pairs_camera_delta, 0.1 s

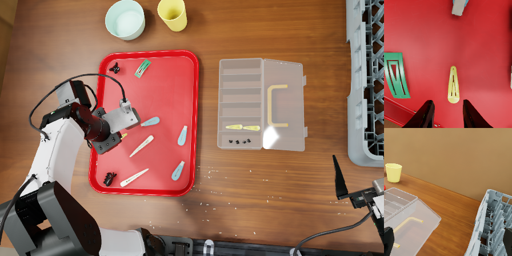R 320 47 617, -28 -92 26, 88 -36 -32, 94. L -212 17 886, 15 12 98, 52 83 -18, 27. Camera 869, -18 -19 -96

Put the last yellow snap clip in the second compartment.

R: position x=+0 y=+0 z=+0 rotation rx=+0.0 ry=-0.1 rz=+0.1 | L: position x=+2 y=+3 z=+8 rotation rx=-1.1 ry=+0.2 rz=-0.4 grip=+1
